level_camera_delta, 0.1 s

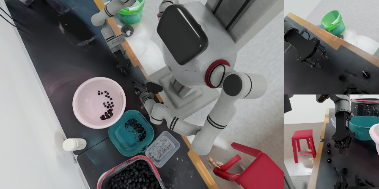R -87 997 402, 45 50 -74, -86 0 -51, 23. L -29 1002 308, -30 72 63, 84 51 -18, 0. Camera 1046, 0 97 25, 100 0 0

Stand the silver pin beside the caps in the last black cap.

R500500500500500500499 L500498503512487492499
